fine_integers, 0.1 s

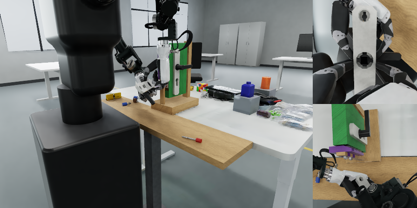R 221 -77 175, -43 62 -65, 38 -53 -76, 37, tips -3 107 205, -4 165 212, -13 120 143, -34 125 145, -52 130 146. L 221 -60 163, -58 -77 27, 37 -55 -75, 37, tips 11 107 207, 12 163 212, 20 120 144, 41 126 145, 59 131 145. Camera -231 -769 348, 55 78 -30, 81 -58 -1
22122,-7697,17517,-21968,-6921,3032,3723,-287,10723,20470,-403,16484,21182,-1274,12022,14334,-3385,12469,14472,-5184,13038,14609,22150,-6017,16341,11632,14763,-24842,3653,1069,10651,20688,1227,16345,21207,2024,11964,14402,4060,12557,14503,5851,13077,14548

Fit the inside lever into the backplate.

22121,-7696,17517,-21968,-6921,3032,0,-285,10712,20472,-404,16509,21189,-1274,12022,14334,-3385,12470,14470,-5184,13038,14608,22052,-5921,16276,11655,14783,-24877,4442,1070,10701,20681,1227,16347,21207,2023,11966,14396,4060,12558,14503,5851,13077,14547
